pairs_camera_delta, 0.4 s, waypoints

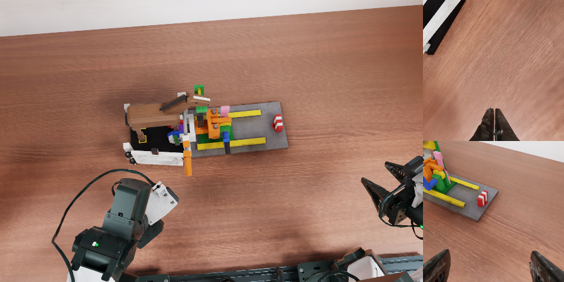R 342 69 714, -48 -57 66, 85 -50 18, 59. L -149 154 790, 6 -9 99, 66 75 3, 0. Camera 910, 1 -33 -94

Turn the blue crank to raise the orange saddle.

R: position x=+0 y=+0 z=+0 rotation rx=+0.0 ry=+0.1 rz=-0.1 grip=+1 | L: position x=+53 y=-40 z=-5 rotation rx=+24.2 ry=-7.8 rz=-1.8
